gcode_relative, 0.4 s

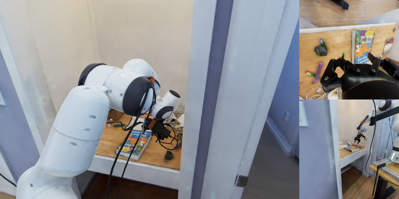R 611 136 116, -9 40 -91, -21 89 41, 88. Camera -71 -345 766, 74 52 -43, 57 -82 -1

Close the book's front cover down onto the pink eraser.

M2
